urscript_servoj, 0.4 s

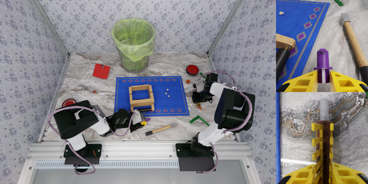R joints -17 97 51 -32 -6 -22, 309 -381 23, 24 3 -97, 11 -99 0, 15. L joints -58 101 18 57 15 8, 159 -33 44, 23 -87 -43, -97 -25 0, 13. Camera -112 -2 853, 50 0 -87, 0 -100 -1
servoj([-0.2962, 1.6962, 0.8917, -0.5500, -0.1037, -0.3915]) # right
rq_move(215) # right
servoj([-1.0182, 1.7702, 0.3192, 0.9896, 0.2690, 0.1332]) # left
rq_move(219) # left

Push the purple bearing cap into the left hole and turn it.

servoj([-0.1999, 1.6078, 0.9992, -0.7228, -0.1273, -0.4800]) # right
rq_move(255) # right
servoj([-0.8322, 1.4573, 0.4228, 0.5031, 0.4606, 0.2622]) # left
rq_move(255) # left
